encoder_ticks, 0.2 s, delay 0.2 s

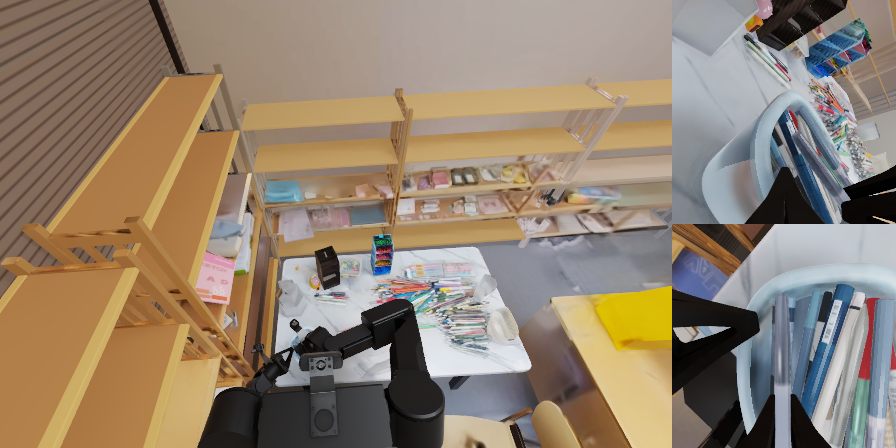R joints -57 9 97 -120 -63 -67 66, 273 78 148, 14 33 -93, 68 -72 -15, 9. L joints -26 -4 4 120 60 -4 -44, 288 135 127, 76 -57 -31, -11 -59 80, 0. Camera -125 -39 1252, 67 -2 -74, -7 -100 -3
1402,2154,3149,680,1326,1282,2800,9,1756,1999,2098,3411,2731,2006,1545,0

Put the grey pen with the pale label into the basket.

1422,2163,3157,709,1326,1299,2780,3,1756,1999,2098,3411,2731,2006,1545,0
